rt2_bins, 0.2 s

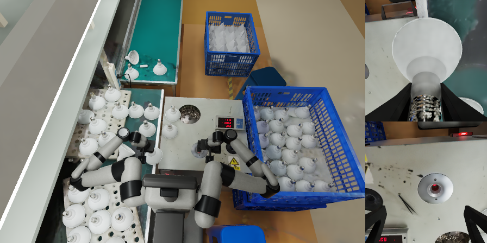R 311 -186 211, -1 0 -100, 4 100 0, 89. L 307 163 181, 6 -17 -98, 10 98 -17, 31. Camera -165 -33 1354, 51 1 -86, 5 -100 2

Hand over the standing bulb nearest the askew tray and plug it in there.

0 128 128 128 128 128 128 2 127 105 137 81 141 137 199
